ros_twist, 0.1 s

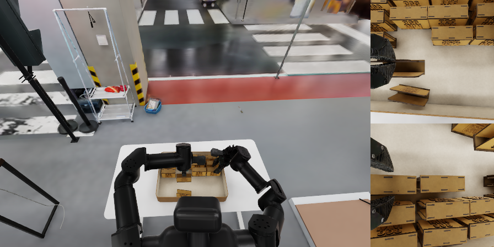R 533 -189 92, 2 41 -91, 100 -5 0, 42. L 462 33 177, 8 0 -100, -100 3 -8, 3. Camera -98 42 1249, 69 -3 -72, -5 -100 -1

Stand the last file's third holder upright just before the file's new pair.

right_twist: {linear: {x: -0.002, y: -0.004, z: 0.006}, angular: {x: 0.00, y: 0.00, z: 0.00}}
right_gripper: {position: 0.049}
left_twist: {linear: {x: -0.017, y: -0.032, z: -0.024}, angular: {x: 0.05, y: 0.06, z: -1.72}}
left_gripper: {position: 0.000}
